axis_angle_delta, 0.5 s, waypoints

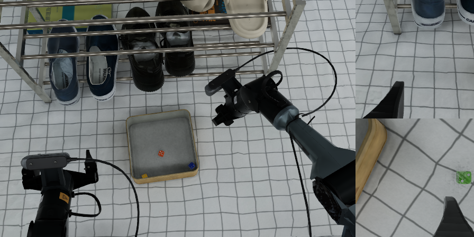R 397 -64 74, 20 16 -97, 60 -80 -1, 44. L 236 326 197, 80 12 -59, 10 -99 -7, 99. Camera 12 74 1013, 36 0 -93, -1 -100 0

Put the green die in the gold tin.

right position: 1.3 0.9 -6.0; rotation: 0.20 -0.33 0.92 0.6; gripper: 3.6
left position: 0.0 0.0 0.0; rotation: -0.02 0.90 -0.43 0.1; gripper: 10.0
